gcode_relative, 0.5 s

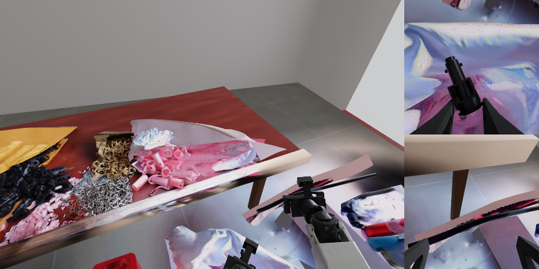R 608 -303 -19, 86 -11 -49, -2 -98 18, 89. L 418 -83 -159, 51 -30 -80, -51 -86 0, 29. Base. Camera 153 58 628, 79 0 -61, 0 -100 0

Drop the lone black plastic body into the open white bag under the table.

T1 G91 G1 X0.0 Y0.0 Z0.0 A0.0 B0.0 C0.0 S89.6
T2 G91 G1 X-4.5 Y-14.9 Z-64.3 A1.7 B2.0 C0.3 S0.0
